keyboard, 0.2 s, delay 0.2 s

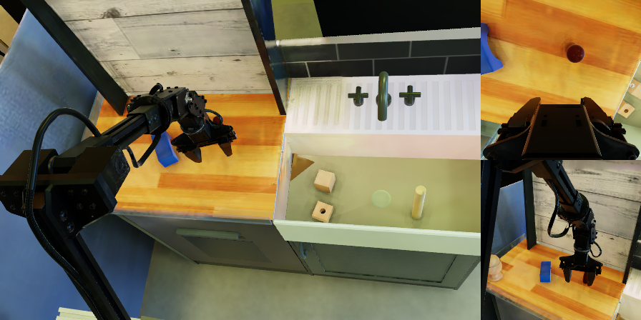R -230 667 353, 0 100 2, 99 0 12, 46. Camera 828, -24 87 43, 97 26 0

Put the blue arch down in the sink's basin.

> a32 f6 w15 q3
